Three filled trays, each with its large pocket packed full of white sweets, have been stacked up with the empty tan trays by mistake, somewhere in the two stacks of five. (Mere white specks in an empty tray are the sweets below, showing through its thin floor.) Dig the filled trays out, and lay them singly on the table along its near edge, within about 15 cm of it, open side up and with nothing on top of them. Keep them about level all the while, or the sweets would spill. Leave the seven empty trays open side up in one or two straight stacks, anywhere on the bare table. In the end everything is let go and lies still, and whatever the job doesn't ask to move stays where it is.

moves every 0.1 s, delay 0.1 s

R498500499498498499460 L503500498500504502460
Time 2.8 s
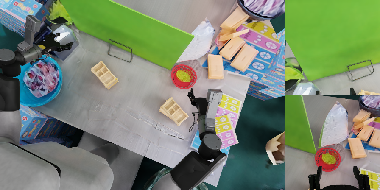C580 R560705290510558581599500488070e509698178 L410707351548561564580500440070e364695234

R496501498496497499460 L505501496500507505460
R493503495492494498463 L510504492500514510463
R491505494489491496482 L515506489500520513482
R491506493487489495493 L515507488500522514493
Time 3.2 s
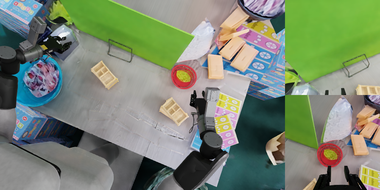C580 R558706289506564576600498494026e515696177 L413708348551565556570507429025e357692238

R490508493487489496500 L515509488500522515500
R492510493488490496500 L515511489500522515500
R491511493488490495500 L515511489500522515500
R491512492487490495500 L514512489500522515500
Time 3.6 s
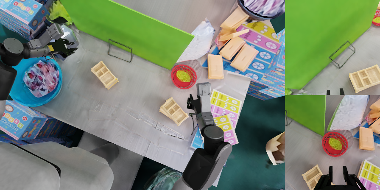C580 R553710286499577564599493510022e528689174 L420712343552576539541518411022e346682249

R491513493487490496500 L514512489500522514500
R492515493487490496500 L514514489500522514500
R492515493487490496500 L515514489500521515500e498474536
R492516493487490496500e529473507 L515515489500522515500e503475537
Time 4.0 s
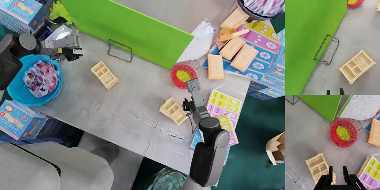C580 R549716283495587549596491526022e539681175 L427718337546586523507522403022e344674261

R492516493488490495500e528472509 L513515490500522514500
R494518492488490494500 L514516491500521514500
R493518493488490495500 L518516490500522514500e520488531
R492519493487490496500 L519517488499522513500e522487531
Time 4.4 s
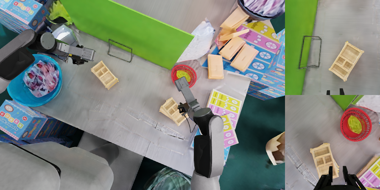C580 R545723279495595531590491542022e549671180 L432725332532594510472520406022e348667274

R492519494488490496500e516479522 L516517490500522514500
R492519495488490496500e514480524 L517519490500522514500
R495519494488490495500 L519520488500522513500
R493517496490491496500 L514517491500519512500
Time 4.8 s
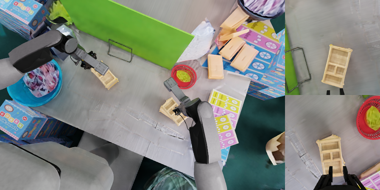C580 R541732276497599513583496555022e554665188 L439733327515599502441510420022e358663285

R492516497491493497500 L512515492500517511500e528480523
R494512499493495498500e505489519 L508510496500512508500
R496508500496496499500e506487515 L506507498501508506500
R503502501499498498500 L502504499500504503500
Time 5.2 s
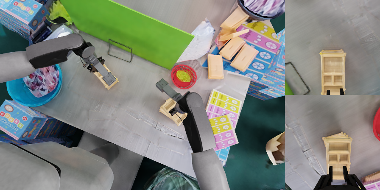C580 R537739274499600501577501563022e555663196 L443738324502600500425501434022e367657293

R503499501 L501502499e503494504
Le500495502
L499499502
hold
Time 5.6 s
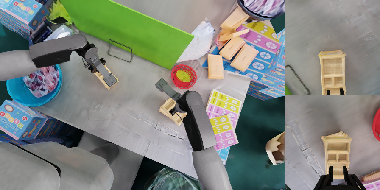C580 R538739274500600500577500564022e556661197 L444739324500600499423500436022e369655294

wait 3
R500508501 L500508501
R501516501 L500517501
R499523500 L501523498
R498524500499499501500e497504505 L501525497500500500500e507498503
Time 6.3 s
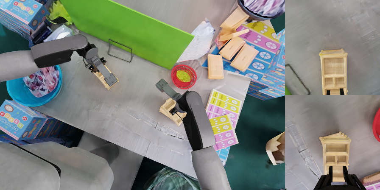C580 R539743275501600501577499564022e555662198 L444742325500600500424500436022e370656294

R498521499e498502505 L501522498e507494505
R501517500 L499517501
R499512501 L501512500
R498510499 L502509498
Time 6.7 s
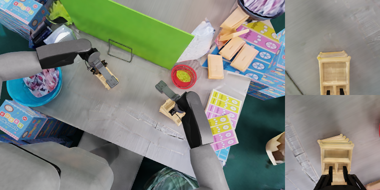C580 R539750275500600500576500565022e554664199 L443750325500600501424500435022e372656295

R499505500500500500478 L501506498500500500478e504496503
R499503500500500500478 L501503498500500500478e503494503
R499501500500500500489 L501500500500501500490
L502499499
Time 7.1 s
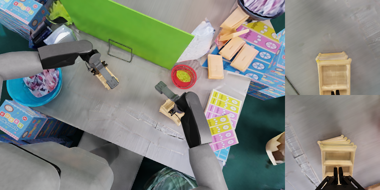C580 R539752275500600500576500565002e553665199 L443752325500600500424500435002e373655296

L502500499
hold
R499495500 L502494499
R499488500 L502488499
R500484500 L501484500
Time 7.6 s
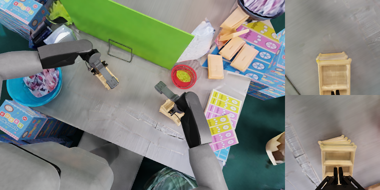C580 R538751274500600500576500565002e554664199 L444751324500600500424500436002e373654296

R502484501 L501484500
R501491500e505489502 L502490500e500487505
R501496501e504492502 L502496500e502490504
R503498500
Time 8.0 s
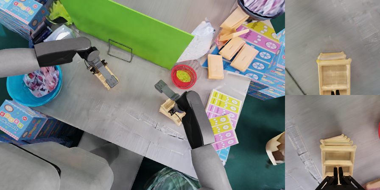C580 R538746274499600500576501565002e555661199 L444746324500600500424500435002e372651297

R502499501
hold
hold
R491500495500496500499 L492501493500495500499
R482500490500491500499 L484502487500491500499
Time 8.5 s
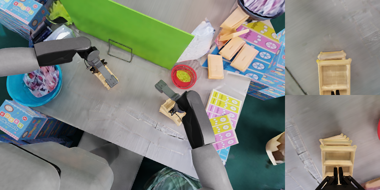C580 R538746274500600500575500566002e556661199 L443746324500600500425500434002e371650297

R465502481500483500499 L468504476499483500499
R454503473500477500499 L458504469500477500499
R446508470499474501499 L452508464499476500499e454498478
R448511470499475500499 L453511463499477500499e456500474
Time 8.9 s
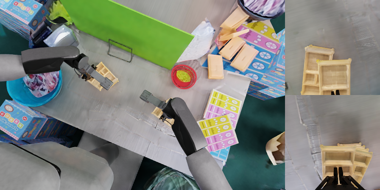C580 R524747267501600501556499583002e556661197 L431747315500600501445501417002e359651292

R463525479499483501499 L465525475499484501499
R478538488499491501499 L481538484499492500499
R493539494 L492537493499496500499
R495534495 L497532495
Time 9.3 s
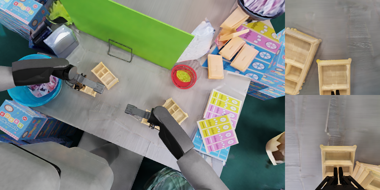C580 R512758261501600501538499592002e554664198 L419758307500600501462501408002e350654285

R498523498 L501522499
R499516497 L501516498
R499508499500500501520 L501508499500500500520
R499504499500500501520 L501504499500500500520
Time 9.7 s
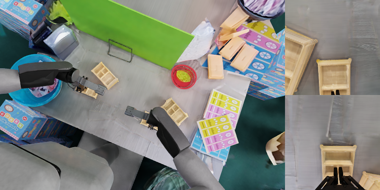C580 R511766260501600500538500593004e551668198 L419766307500600500463500407004e352658284

R499501500500500500515 L500502499500500500515
L500501499
hold
hold
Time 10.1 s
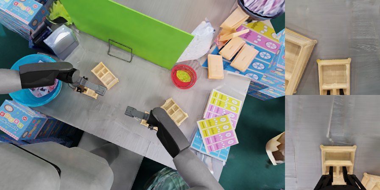C580 R511767260500600500538500593020e551668198 L419767306500600500463500407021e352658285

hold
R500490500 L500490500
R500480500 L500480500
R510465506500504500500 L510466508500505499500
R520456512501509500500 L519458515500509499500
R538462523502516499500 L534463527501514499500
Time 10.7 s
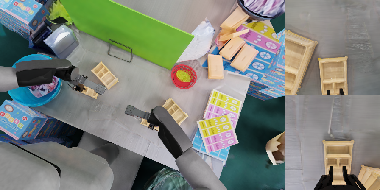C580 R513757260500600499542501591020e553665198 L421758307499600499459499409021e353655286

R549474528501521500500 L545473533501519499500
R552481528501523499500 L546479534501519499500
R549483526501521499500 L542481532501517500500
R534488518500515500500 L530487524501512500500
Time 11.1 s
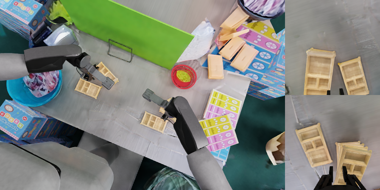C580 R530747270500600500565500576020e556660198 L437747319500600499437500422021e364651294

R524491514500510500500 L521491517501508500500
R509495507500504500500 L508497507500504501500
R503497503 L503499502e505494503
Le501495502
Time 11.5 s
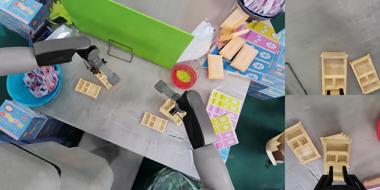C580 R539744274501600500574500567020e556659199 L444744324500600500430500429021e372649297

L499499502
hold
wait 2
R500510501500501501500 L500510500
R499521501500502501500 L500521500500502500500
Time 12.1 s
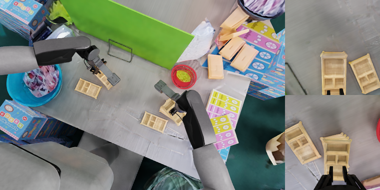C580 R539744275500600500574500567020e556660199 L444744324500600500430500429021e373648298

R499526499 L499526498
R498526498500501500500 L499525498
R499519499 L499519498
R498514498 L499514498
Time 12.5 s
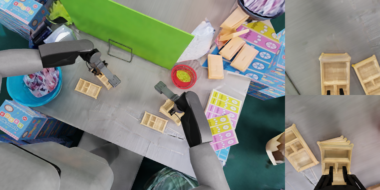C580 R539753275501600500575500566020e554664200 L444753325500600500428500430021e375652297

R500507500500500501480 L500507499500501500479e504498502
R500503500500500501480 L501503499500501500479e503496502
R500501500500501500490 L501500500500500500490
hold
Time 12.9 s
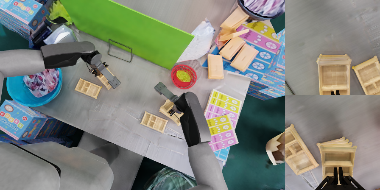C580 R538756275500600500575500566002e553665200 L444756324500600500428500431002e376652297

hold
hold
R500494500 L500494500
R500488500 L500487500
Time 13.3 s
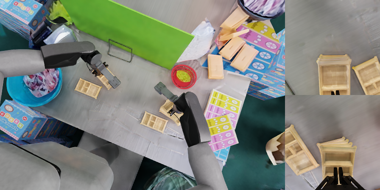C580 R538756275500600500576500565002e553665200 L444756324500600500428500430002e376652298

R501484500 L500483501
R502485500 L500484501
R502491500 L500490501
R502496500 L500496500e500494502
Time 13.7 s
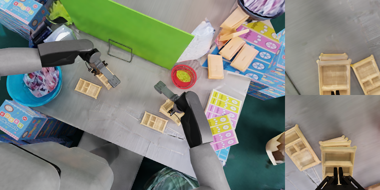C580 R538750275500600500576500565002e554663200 L444751324500600500428500430002e375649298

hold
hold
hold
hold
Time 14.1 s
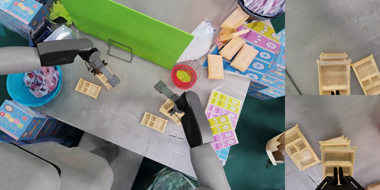C580 R538750275500600500576500565002e555663199 L444750324500600500428500430002e374648298

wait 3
R490501495500494500499 L490501493500496500499
R479502489500489500499 L480501487500491500499
R460503479500481501499 L463503475500484500499
R448505471500475501499 L453504467500478500499
R445510470499475501499 L451509463499479500499
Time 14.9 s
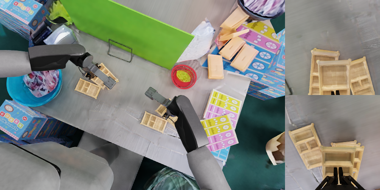C580 R528750269500600501562499579002e555662198 L434750318500600501442501419002e365648295

R451513473499478500499 L456512467499482500499
R467521483500485501499 L471521478499488500499
R480528491500492501499 L484528488499494500499
R494525495 L494524495
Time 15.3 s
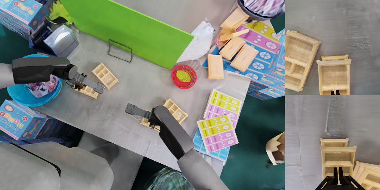C580 R512757261500600501539499592002e554664197 L420757307500600501461501408002e351650287

R495519497 L498518498
R498510499500500501520 L501509500500500500520
R498505499500500501520 L500504500500500500520
R499502500500500500515 L501501500500500500515
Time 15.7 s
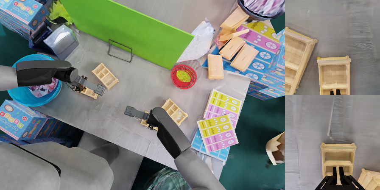C580 R511763260500600500538500593012e552667198 L418763306500600500462500408012e352653287

hold
hold
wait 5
R502488501 L501488502
R503475502500501500500 L503475502500501500500
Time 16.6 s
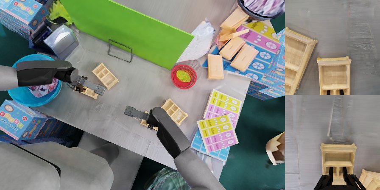C580 R511762260500600500538500593020e552667198 L419762306500600500462500408021e353653287

R526470515500509500500 L524470518500510499500
R547472527501517500500 L542472532500519499500
R561478533501521499500 L553477540502522499500
R559482531501521500500 L552482539502522500500
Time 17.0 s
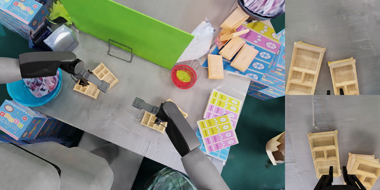C580 R522753266500600499552501586020e555662198 L430752313500600499446499416021e359649292

R544487524501516500500 L538488529501517500500
R530490517501511499500 L526492521501511500500
R513495507500505500500 L510497510500505501500
R503498503 L503499504
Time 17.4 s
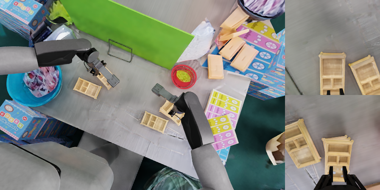C580 R538748274501600500568500573020e556660199 L444748324500600500430500429021e373647298

L499500501
hold
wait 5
R500510500500501500500 L500511499
R499520500500502500500 L500521499500501500500
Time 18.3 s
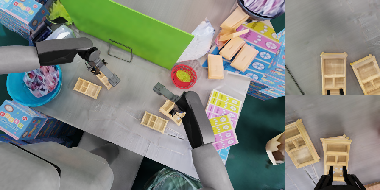C580 R538748275500600500568500573020e555661200 L444748324500600500429500429021e374648299

R498526498 L499526498
R498525498 L499525499
R499519498 L499519499
R500514498 L499514499
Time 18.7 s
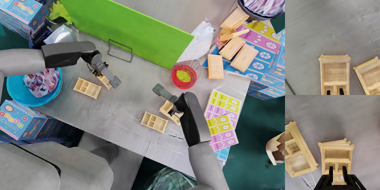C580 R538757275500600500569500572020e553664201 L444757324500600500428500430021e377651298

R500507499500501500480 L500507499500501500479
R500503499500501500480 L500503499500501500479
R500501500500501500490 L500501500501500500490
hold
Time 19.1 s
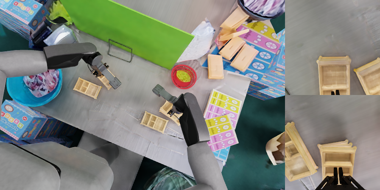C580 R538759275499600500570500572002e552666201 L444759324500600500428500431002e378653298

hold
hold
R501494499 L500495499
R501488499 L499489499
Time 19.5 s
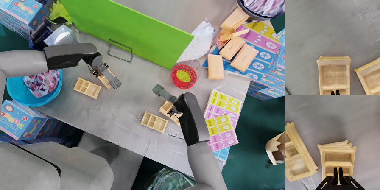C580 R538759275499600500570500571002e553666201 L444759324500600500428500431002e378652298

R501484500 L499484501
R501484500 L499484502
R501490500 L500490502
R502496500 L500495502
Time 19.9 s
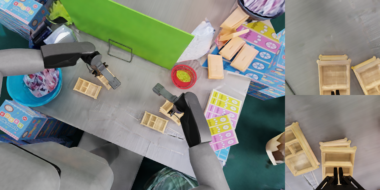C580 R538754275499600500570500571002e554664200 L444755324499600501428500431002e376650298

L500498501
L500498501
L500498501
L500498501
L500498501
hold
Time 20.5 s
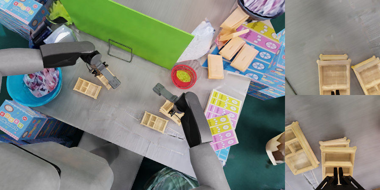C580 R538754275500600500570500571002e554663200 L444754324500600501428500431002e376650298

hold
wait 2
R491501495500496500499 L492501494500496500499
R482502491500492500499 L484501489500492500499
R466504482500486500499 L469504478499487499499
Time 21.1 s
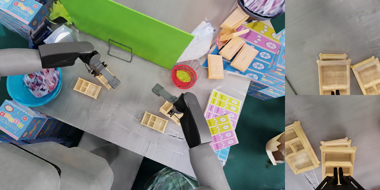C580 R536753274500600500568500573002e554663199 L442753323500600501431500428002e373650297

R455504476500482500499 L460505471499482499499
R453505475499482501499 L457505469499482500499
R457505477499484500499 L462504471499484500499
R465506482500487500499 L470506477499487500499
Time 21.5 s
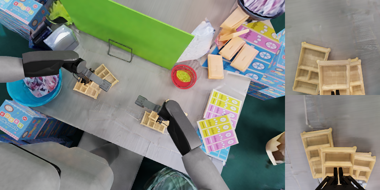C580 R520755265501600500549500587002e554663198 L427755313500600500451500413002e359650292

R469508485500489501499 L475509481500489500499
R483510491500493501499 L486510489500494500499
R490511496500497501499 L493511493
R497508499500499500520 L499508499500500500520
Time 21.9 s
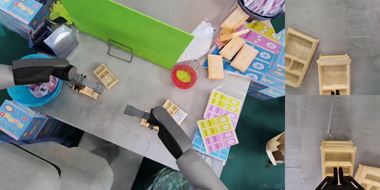C580 R511758260500600500538500593002e553665198 L419758307500600500462500408002e351651287

R498505499500500500520 L500505499500500500520
R499502500500500500515 L502502499500500500515
L501501499
L501501500
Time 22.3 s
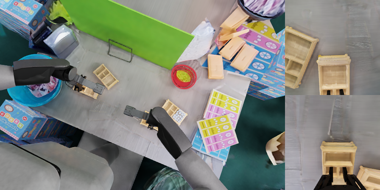C580 R511759260500600500538500593020e553665198 L418759306500600500462500407021e351651287

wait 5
R502488501 L502489501
R503476502500501500500 L504477502500502499500
R526478515501508500500 L524477518501513499500
R548485527501515500500 L542485532501523500500
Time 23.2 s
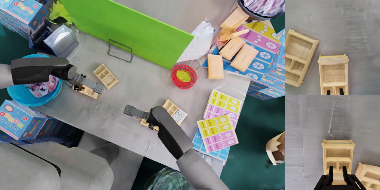C580 R512754261500600499540501592020e554664198 L421754307500600499458499409021e353650288

R561493531501518499500 L553493538501526500500
R558497530501517499500 L551497538501525500500
R543499522500513500500 L536499529501518500500
R529498517500509500500 L524499520501512501500
